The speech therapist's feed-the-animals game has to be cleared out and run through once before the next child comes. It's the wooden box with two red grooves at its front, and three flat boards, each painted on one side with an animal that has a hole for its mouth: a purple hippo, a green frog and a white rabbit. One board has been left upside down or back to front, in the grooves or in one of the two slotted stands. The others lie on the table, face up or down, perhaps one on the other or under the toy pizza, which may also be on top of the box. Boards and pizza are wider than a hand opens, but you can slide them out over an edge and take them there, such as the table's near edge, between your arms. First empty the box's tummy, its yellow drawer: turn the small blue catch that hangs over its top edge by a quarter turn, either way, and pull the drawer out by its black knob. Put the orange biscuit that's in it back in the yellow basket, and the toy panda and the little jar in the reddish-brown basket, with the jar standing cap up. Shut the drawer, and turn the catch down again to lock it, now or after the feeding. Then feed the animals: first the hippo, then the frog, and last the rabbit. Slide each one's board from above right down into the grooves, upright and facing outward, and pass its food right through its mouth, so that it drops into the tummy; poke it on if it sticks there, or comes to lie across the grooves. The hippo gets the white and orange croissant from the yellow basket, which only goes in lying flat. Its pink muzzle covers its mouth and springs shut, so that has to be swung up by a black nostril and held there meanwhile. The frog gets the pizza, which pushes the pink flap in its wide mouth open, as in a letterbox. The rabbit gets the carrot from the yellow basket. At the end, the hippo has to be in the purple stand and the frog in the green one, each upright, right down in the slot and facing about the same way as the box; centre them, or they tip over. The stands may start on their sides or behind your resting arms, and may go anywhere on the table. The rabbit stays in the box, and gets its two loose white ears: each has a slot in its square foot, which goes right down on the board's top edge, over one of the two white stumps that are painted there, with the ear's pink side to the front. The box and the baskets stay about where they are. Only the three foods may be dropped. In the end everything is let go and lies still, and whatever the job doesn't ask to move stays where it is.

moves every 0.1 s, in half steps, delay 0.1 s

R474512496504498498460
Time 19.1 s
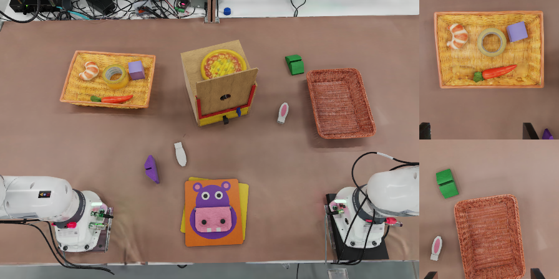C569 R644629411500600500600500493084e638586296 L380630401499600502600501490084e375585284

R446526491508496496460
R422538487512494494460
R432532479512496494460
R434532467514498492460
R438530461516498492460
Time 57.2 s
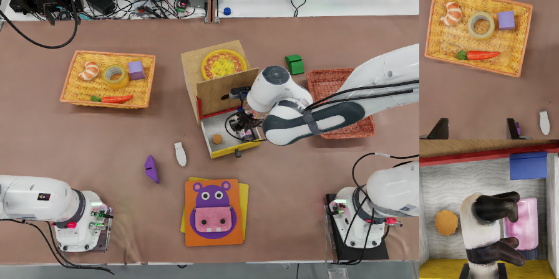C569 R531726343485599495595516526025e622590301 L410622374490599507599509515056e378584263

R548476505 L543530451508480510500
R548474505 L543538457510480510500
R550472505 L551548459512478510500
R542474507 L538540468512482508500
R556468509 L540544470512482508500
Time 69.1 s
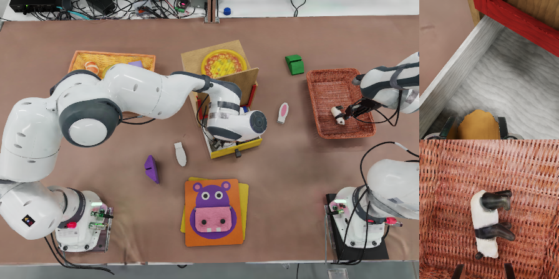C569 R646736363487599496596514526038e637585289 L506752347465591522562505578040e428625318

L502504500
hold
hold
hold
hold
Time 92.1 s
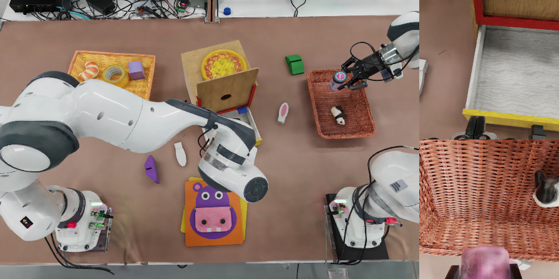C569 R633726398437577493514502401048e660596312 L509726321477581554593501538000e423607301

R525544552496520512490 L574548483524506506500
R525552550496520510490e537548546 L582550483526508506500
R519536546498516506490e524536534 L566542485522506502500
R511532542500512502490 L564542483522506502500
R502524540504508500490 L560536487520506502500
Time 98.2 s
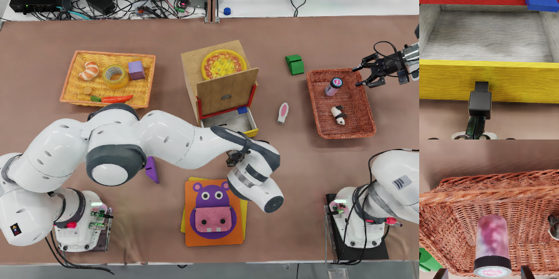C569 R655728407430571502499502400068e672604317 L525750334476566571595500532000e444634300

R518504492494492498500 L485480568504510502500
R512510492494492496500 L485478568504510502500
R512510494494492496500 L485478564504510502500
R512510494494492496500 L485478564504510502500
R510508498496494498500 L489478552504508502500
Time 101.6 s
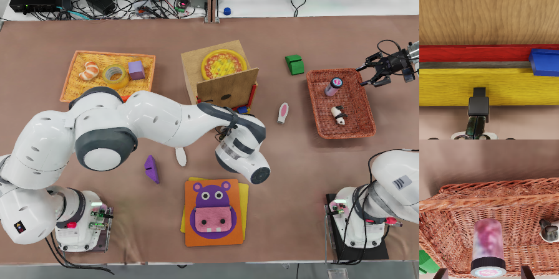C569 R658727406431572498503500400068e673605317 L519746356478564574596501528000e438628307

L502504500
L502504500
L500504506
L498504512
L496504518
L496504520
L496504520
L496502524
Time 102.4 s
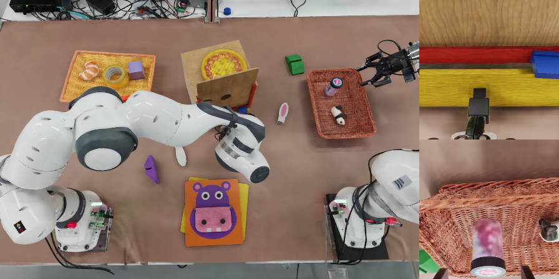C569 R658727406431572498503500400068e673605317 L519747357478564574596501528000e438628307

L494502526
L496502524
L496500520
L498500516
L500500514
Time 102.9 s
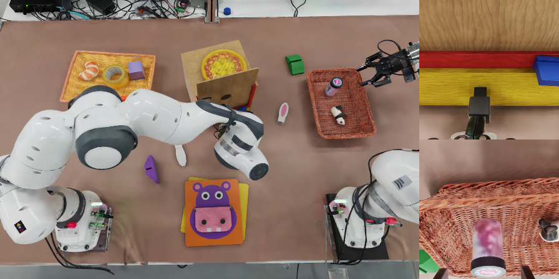C569 R658727406431572498503500400068e673605317 L518747359478564573596500529000e438629308

L500498512
L500498512
L500498512
L500498510
L502498506
L502498504
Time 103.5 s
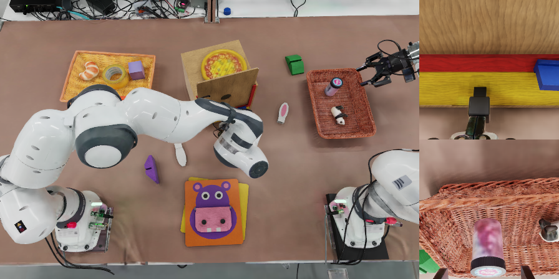C569 R658727406431572498503500400068e673605317 L518747360478565573596501529000e437629308

L502498504
L502498504
L502498504
hold
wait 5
R474488506498498496471 L514480498
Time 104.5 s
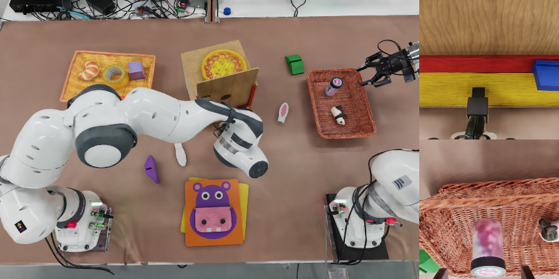C569 R658727406431572498503500400068e672605317 L518747360478565573596501528000e437629308

R448474509498498492471 L530460494
R424462513496496488472 L542444491
R438466509496498486487 L534454484
R436460505496496482500 L542458483
R436456501496498480500 L548460483
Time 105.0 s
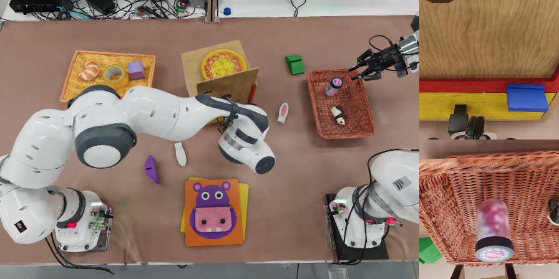C569 R648724409432573495505499400039e669603318 L524739364479564574596499527000e438629308

R432452499496496478500 L560458487
R450462497498498480500 L548472481496496502500
R448462495498498480500 L542484483494494502500
R446460493498496478500 L534492486494494502500
R436458493496496478500 L534492492494496502500
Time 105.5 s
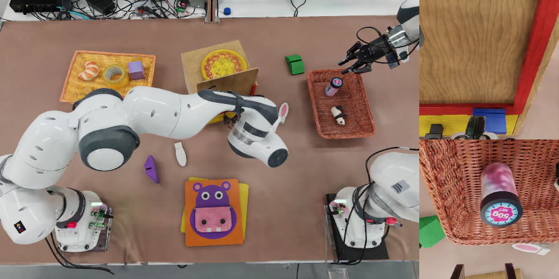C569 R633716411437577492508497400039e660598316 L532730369480562576596499527000e439631307

R452466493498496480500 L528496486492496502500
R448464493498496478500 L516502488492496502500
R448462493498496476500 L506508488494496502500
R438458493498496476500 L498510494494496502500
R454466493500498478500 L496512486494498502500
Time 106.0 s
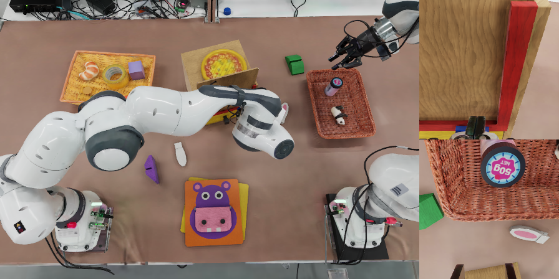C569 R622710411442581489510494401039e654596314 L535728374479562575596499528000e441634308

R450462493502498478500 L500512478494498502500
R448460491502496478500 L504512470492498500500
R440456491502496476500 L508510466492500500500
R456464491502498480500 L508510464492500500500
R450462491502498480500 L508518464492500500500
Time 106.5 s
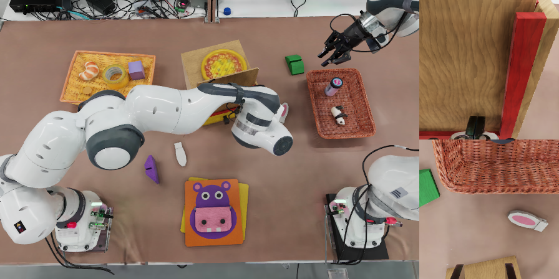C569 R608704410449585487513492401039e648593311 L534728376478562575596500529000e440635308

R448458491504496480500 L508524466
R440456491504496478500 L508526476
R454462493504498480500 L506522482
R450456493504498480500 L506524488
R446452493504498480500 L506524490
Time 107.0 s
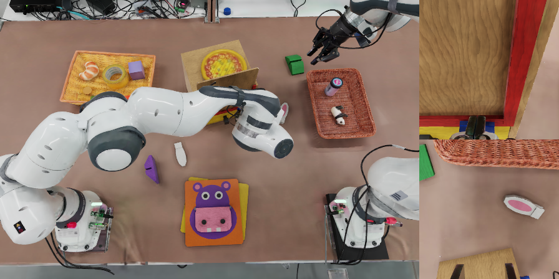C569 R595698407457589485515491402039e641591308 L533732373477564573596502528000e441636308

R438448493506496480500 L508526490
R452454495504496482500 L508522490
R450452491504496482500 L508522490
R448448489504496482500 L506528490
R438444485504496482500 L504534488
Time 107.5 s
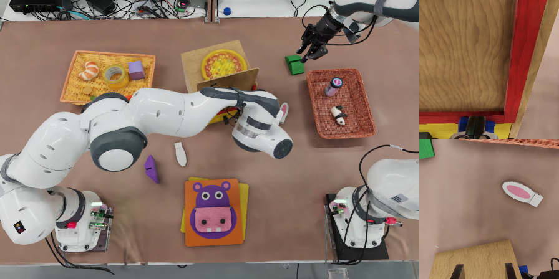C569 R584693406463592486517492402039e637590306 L534733373477564573596502528000e442637308

R452450487504498484500 L504532488
R450448483504498484500 L502534488
R450448479504496482500 L498538486
R440444475506496480500 L494542486
R454450481506496484500 L492540486
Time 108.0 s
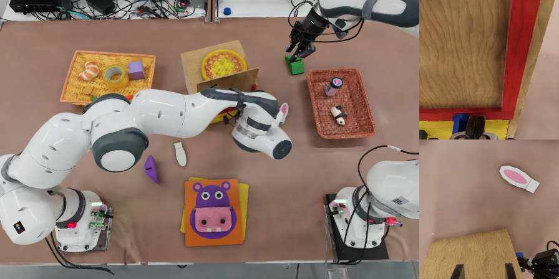C569 R570686402471595487519492402040e633589303 L534736373478564573596502527000e442638308

R452448479506498484500 L488544486
R452446477506498482500 L486544486
R444442473506496482500 L486542486
R456450481506498484500 L486530488504496498500
R452448477506498484500 L486526490504496498500
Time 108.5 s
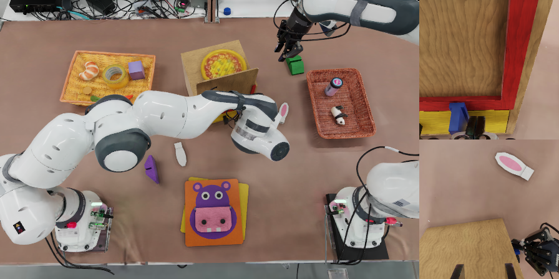C569 R557680396477597488521493403040e630588301 L534741372479565573596502527000e443640308

R452448475508498484500 L486524490504496498500
R444444471508496482500 L486526492504496498500
R456450477508498486500 L488520492504496498500
R454448475508498486500 L490514494504496498500
R452448475508498486500 L494506494504496498500
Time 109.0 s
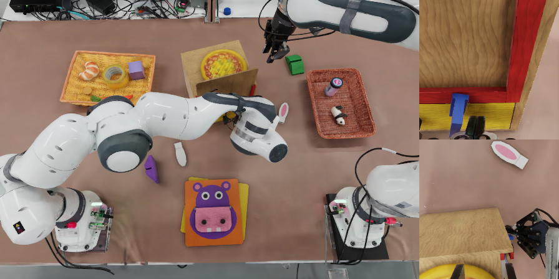C569 R546674390484598490524494403040e627588300 L533744372478566572596502528000e443641309

R444444471508498484500 L496502494504498496500
R456452479508498486500 L498500492504498496500
R450452477508498488500 L498500492504498496500
R446452475508498488500 L498500492
R442452473508498486500 L498500492
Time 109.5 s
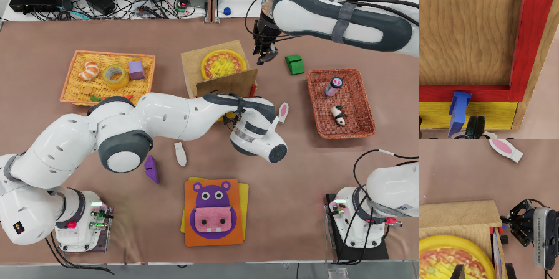C569 R538668384490599494526497403040e625588299 L533745372477565572596501529000e443642308

R448458481506498490500 L496498494
R450462485504498492500 L496498498
R458468491502500494500 L496496500
R462472496502500494500 L496494502
R464476498502500494500 L498494502
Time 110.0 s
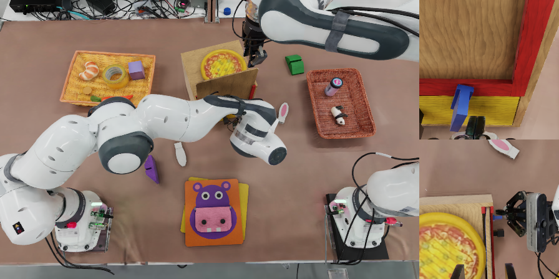C569 R529662377496600498528499404040e622589299 L533745371477565573596501529000e444642308

R468478500e480514526 L498492502
R474480502e482512522 L500492502
R480480504502500494500 L500494500
R482480504502502494500
R482480506504502494500
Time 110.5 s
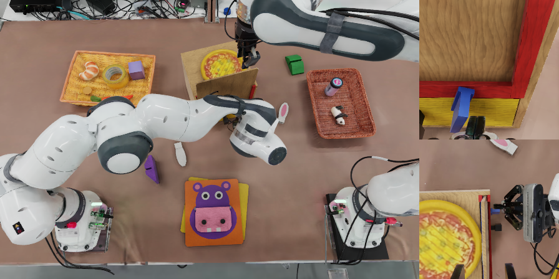C569 R524660374498600498529499404040e620590301 L533744371478564573596500529000e443641308

R482482506504502496500
R488486510
R492488512
R498490514
R498490516
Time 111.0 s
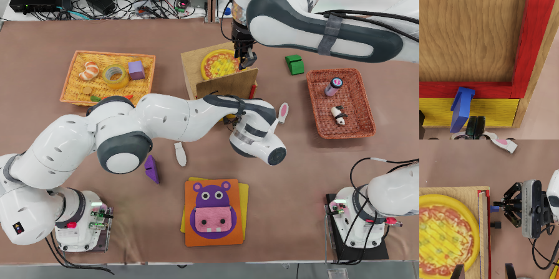C569 R522658373498600499529500404040e620590302 L532745371478565573596500528000e443641308

R498490516
R498490516
R496492512
R496496508
R496498504
hold
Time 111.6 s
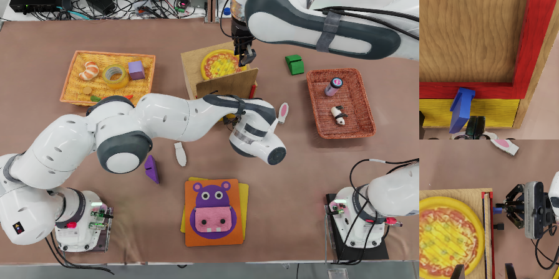C569 R522657375500600500528500404040e619591303 L532745371478565573596500528000e443641308

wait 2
R504500498
R504500498
R504500498
R504500498
R504500498
R504500498
R504500498 L510500478
R504500498 L519500456
R504500498 L513498440
R504500498 L503496430502500502500
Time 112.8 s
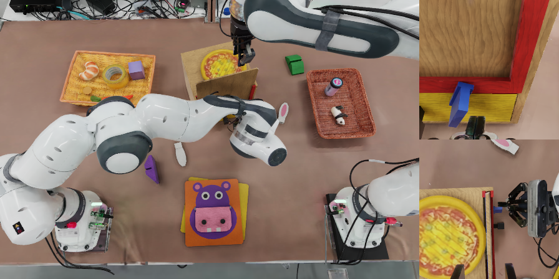C569 R521657375500600500528500404040e619591304 L534745368479565573596500528000e443640307

R504500498 L473490442
R504500498 L445480455
R504500498 L430474479
R504500498 L424470497
R504500498 L438476519
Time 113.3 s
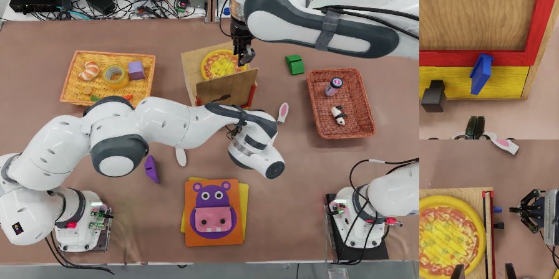C569 R521657375500600500528500404040e619591304 L529744360479564574596500528000e442635306

L454484533
L470492540
L482498540
L490500534
L496498520
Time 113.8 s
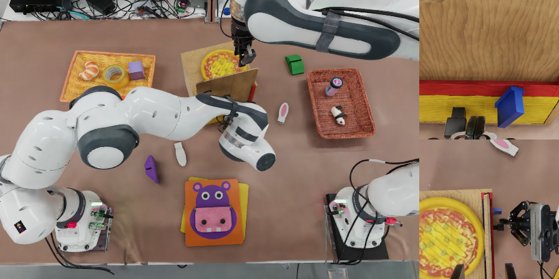C569 R522657375500600500528500404040e619591303 L522742367477564573596500530000e438630308

L502496508
L510496504
R496500500 L516494504
R496500500 L520494504
R496500500 L526494506
R496500500 L530494508
R496500500 L536494510
R496500500 L534496508
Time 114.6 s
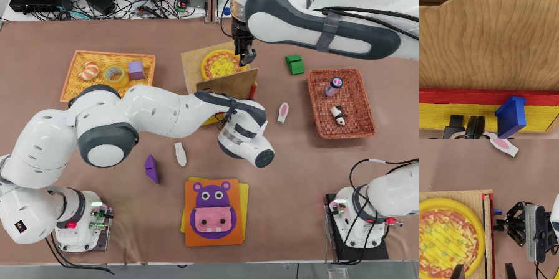C569 R522657375500600500528500404040e619591303 L522742368478564573595500530000e438630309

L530500506
L526504504
L524506504
L522508504
L518508506
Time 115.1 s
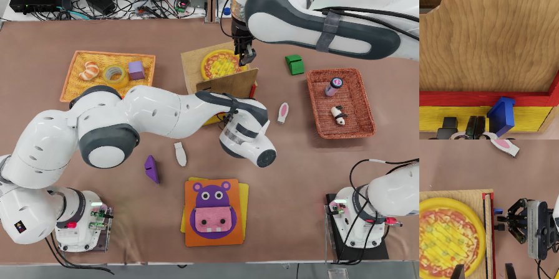C569 R522657375500600501528501404040e619591303 L524741368479564574596500528000e438631308

L512504504
L504502504
L500498500
L498496500
L496494498
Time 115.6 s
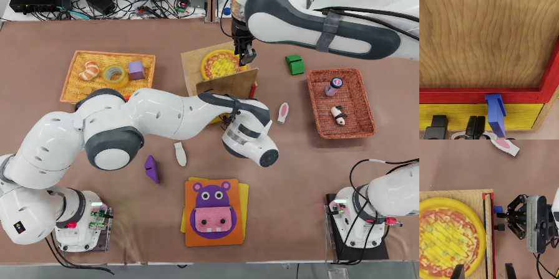C569 R522657375500600501528501404040e619591303 L526742369479564574596500528000e440633308

L496494498
L496494498
L496494500
L496494500
L496494500
L496494500
L500494474
L505494450
L519494440
L529496438
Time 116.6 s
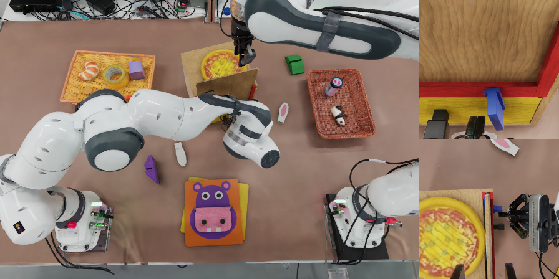C569 R522657375500600500528500404040e619591303 L527742366479565573596501527000e440633307

L546496467
L560502493
L560512521
L554524537
L529530548
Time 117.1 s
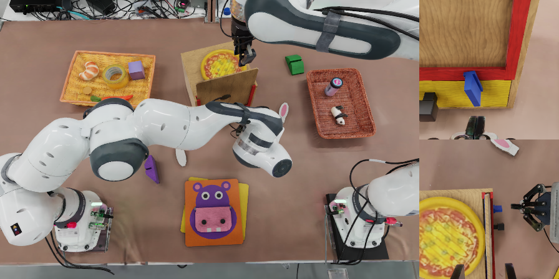C569 R522657375500600500528500404040e619591303 L536738361480564574596500526000e444636303

L509530550
L500526538
L496522532
L496518528
L496518528
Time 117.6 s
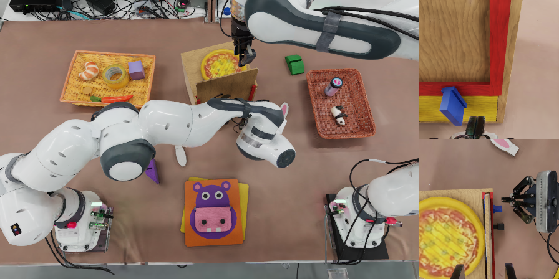C569 R522657375500600500528500404040e619591303 L538739369478563574596501528000e446642304

L496520524
L498522518
L502522510
L500522504
L494522500
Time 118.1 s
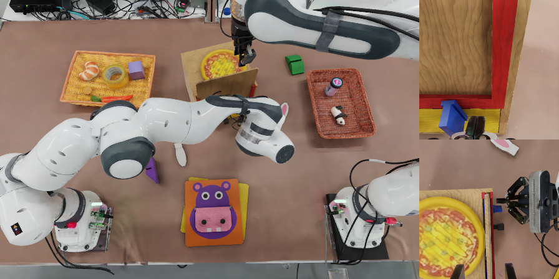C569 R522657375500600500528500404040e619591303 L537739372477563574596501529000e445642305

L494522500
L488522498
L482522498
L482522498
L484520498
L488516498
L490514498
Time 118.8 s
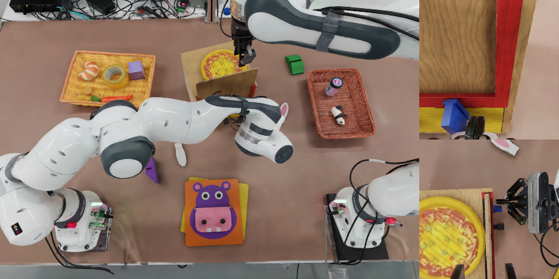C569 R522657375500600500528500404040e619591303 L536740372477563574596502529000e445642306

L490510498
L490504498
L494498498
L496496498
L498496498
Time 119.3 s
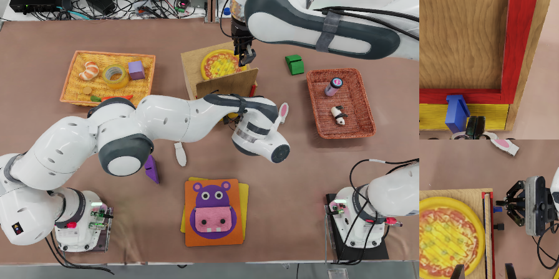C569 R522657375500600500528500404040e619591303 L534742371478565573596501528000e444641307

hold
hold
hold
hold
hold
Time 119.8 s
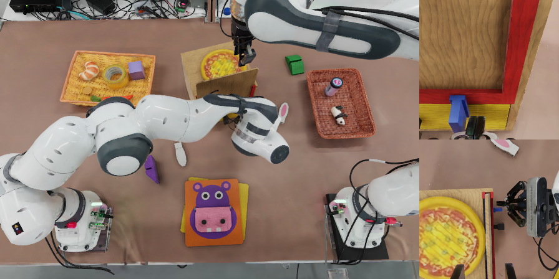C569 R522657375500600500528500404040e619591303 L534742371478564573596500528000e444640306

hold
R500518498 L514488480
R500538498 L529478458
R500550498 L535462436
R502560496 L537448422
R506558496 L533442422
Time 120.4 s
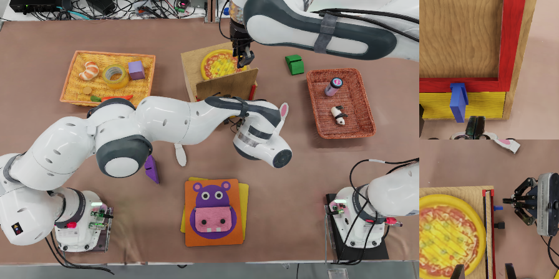C569 R521662375499600499529500404040e619591304 L538738364480565574596500526000e444639305

R508560496 L523458444
R512562496 L512476470
R512548498 L502492490496494502500
R514548498 L498502498496494502500
R512544500504504496500 L498504500496494502500
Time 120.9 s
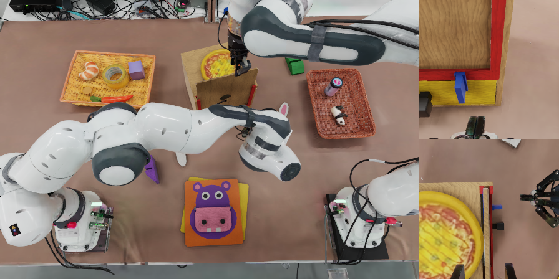C569 R520670374498600498529499404040e619592305 L540733358480563575597500526000e445637301

R512542500504504496500 L500504498496494500500
R512538500504504496500
R514534502504504496500 L506502500
R514532504504504496500 L506502500
R514530506506504496500 L506504498
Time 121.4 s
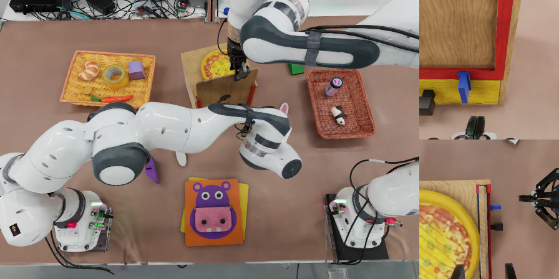C569 R520675374498600497529498404040e619592306 L540732358479565573596499529000e445637301

R514530506506504496500 L506506496
R514532506506504494500 L504506498
R514528506506504494500 L502506500
R514524506506504494500 L500502502
R514518508508504494500 L500500504
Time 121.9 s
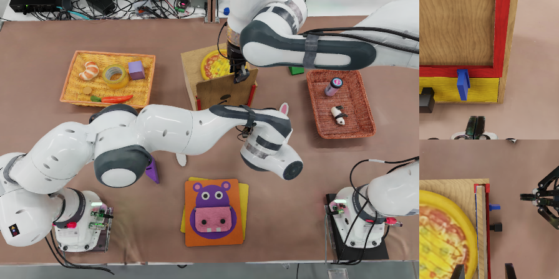C569 R520679373498600496529497404040e619592306 L540733357478564574596500528000e446638300

R514514508508504494500
R516512508508504494500
R516512508508504494500
R514510508508502494500
R512506506506500496500
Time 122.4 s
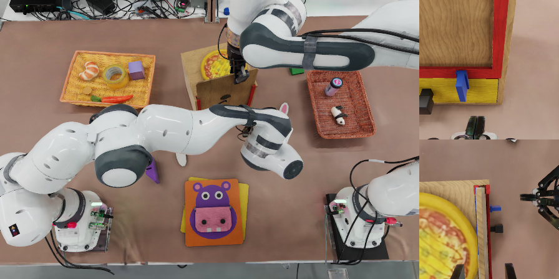C569 R521680374499600498528498404040e619592307 L541733358478564574596500528000e446638300

R508502502
R506498500
R504494498
R504494498
R504494498
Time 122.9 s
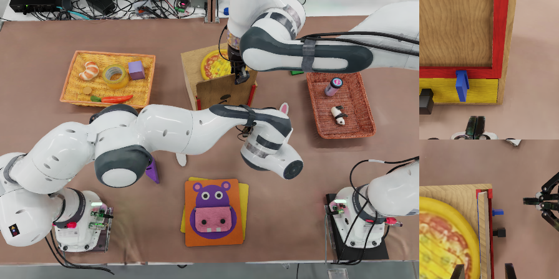C569 R521681374500600499528499404040e619592306 L541733358478564574596500528000e446638300

R504494498
R504498498
hold
hold
hold
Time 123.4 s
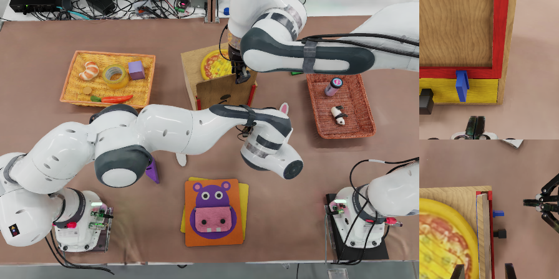C569 R522680374500600500528500404040e619592305 L541733358478564574596500528000e446638300

hold
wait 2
R498500500500500500460
R498500500500500500460
R498500500500500500461
R498500500500500500475
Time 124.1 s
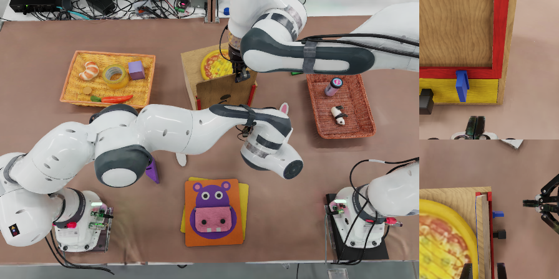C569 R522680374500600500528500404017e619592305 L541733358478564574596500528000e446638300

R498500500500500500491
R498500500498500500494
R498500500498500500494
R498500500498500500494
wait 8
L478480494492504504540
L456460487486506508540
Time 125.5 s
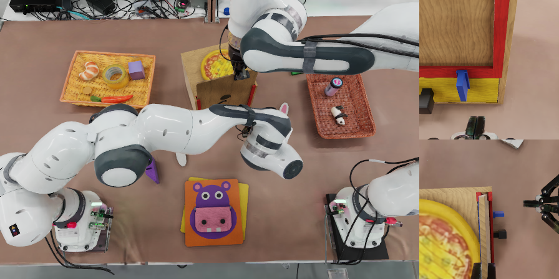C569 R522680374500600500528500404006e619592305 L540733357478564573596500528000e445637300

L434442483478506512540
L442446487482504510540
L432442487482506510532
L426448481480506510521
L418450475478506510510
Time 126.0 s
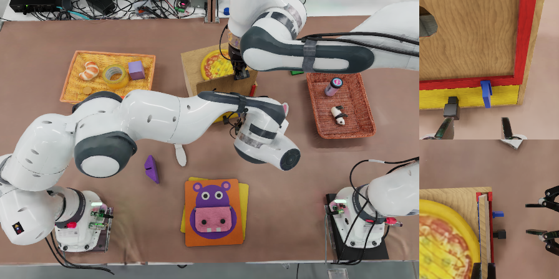C569 R522680375500600500528499404006e619592306 L531725355475571566596511525055e438626304

L436462483482506506500
L432460485482506506500
L424462483480504506500
L414458479476504506500
L434466485482504504500
